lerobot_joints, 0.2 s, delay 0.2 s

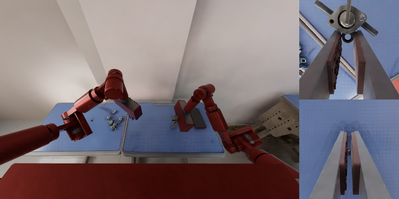R joints 143 -87 -115 -79 38 119 -57, 426 -160 25, -1 21 -98, 100 6 0, 3. L joints -138 -103 151 -97 -41 120 -40, 431 102 124, 6 -6 -100, -65 -76 0, 10. Torso joints 590. Base. Head 0 48. Camera 111 -2 637, 67 0 -74, 0 -100 0
{"right_j1.pos": 142.6, "right_j2.pos": -87.4, "right_j3.pos": -114.5, "right_j4.pos": -78.6, "right_j5.pos": 38.1, "right_j6.pos": 119.5, "right_j7.pos": -57.4, "right_grip.pos": 3, "left_j1.pos": -137.9, "left_j2.pos": -102.5, "left_j3.pos": 150.9, "left_j4.pos": -96.5, "left_j5.pos": -40.6, "left_j6.pos": 120.1, "left_j7.pos": -40.2, "left_grip.pos": 11, "t1.pos": 589.8, "forward.pos": 0.0, "left.pos": 0.0, "turn_left.pos": 0.0, "pan.pos": 0.0, "tilt.pos": 47.9}

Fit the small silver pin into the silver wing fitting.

{"right_j1.pos": 143.4, "right_j2.pos": -87.6, "right_j3.pos": -114.1, "right_j4.pos": -79.0, "right_j5.pos": 38.4, "right_j6.pos": 120.7, "right_j7.pos": -57.0, "right_grip.pos": 0, "left_j1.pos": -137.9, "left_j2.pos": -102.5, "left_j3.pos": 150.9, "left_j4.pos": -96.5, "left_j5.pos": -40.6, "left_j6.pos": 120.1, "left_j7.pos": -40.2, "left_grip.pos": 0, "t1.pos": 589.8, "forward.pos": 0.0, "left.pos": 0.0, "turn_left.pos": 0.0, "pan.pos": 0.0, "tilt.pos": 47.8}
